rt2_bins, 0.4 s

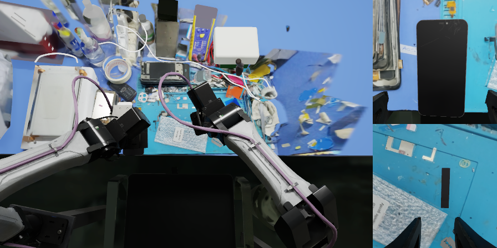R 406 -47 72, 28 14 -95, 46 -89 1, 31. L 314 183 73, 31 8 -95, 20 -98 -2, 90. Camera 182 -27 818, 26 5 -97, 18 -98 0

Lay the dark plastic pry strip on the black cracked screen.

0 131 130 106 127 127 127 171 129 127 106 126 129 128 0
